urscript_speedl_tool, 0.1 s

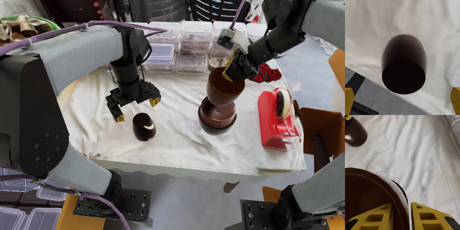R 139 370 402, -59 78 21, 37 4 93, 13. L -127 451 335, -2 100 -2, 85 3 53, 91. Camera 570, -3 82 57, 100 4 0

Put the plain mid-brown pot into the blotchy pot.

speedl(in_tool([-0.005, 0.001, -0.001, 0.04, 0.02, 0.02]), a=5) # right
rq_move(255) # right
speedl(in_tool([-0.002, 0.002, 0.011, 0.00, 0.00, 0.00]), a=5) # left
rq_move(3) # left
